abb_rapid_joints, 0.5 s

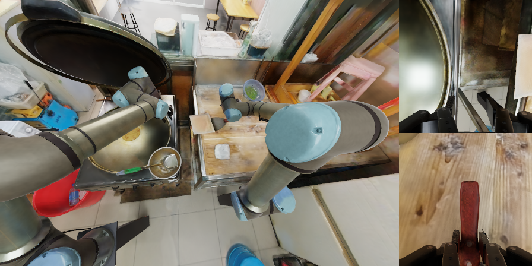R joints 86 -70 114 -137 -113 -94, 532 -424 793, 0 -39 -92, -100 1 0, 28. L joints 53 -57 83 -118 -112 149, 565 17 844, -21 -32 -92, -7 -94 34, 45. Camera 90 -1 1506, 45 -21 -87, -24 -96 11
T_ROB_R: MoveAbsJ [85.6,-70.5,114.4,-136.6,-113.0,-94.1], vmax, fine, tool0;
T_ROB_R: g_MoveTo 28.0;
T_ROB_L: MoveAbsJ [52.6,-56.7,83.2,-117.9,-112.3,149.3], vmax, fine, tool0;
T_ROB_L: g_MoveTo 44.6;

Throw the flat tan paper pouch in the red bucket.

T_ROB_R: g_MoveTo 0.0;
T_ROB_L: MoveAbsJ [55.8,-39.4,77.4,-137.0,-141.4,164.4], vmax, fine, tool0;
T_ROB_L: g_MoveTo 45.5;
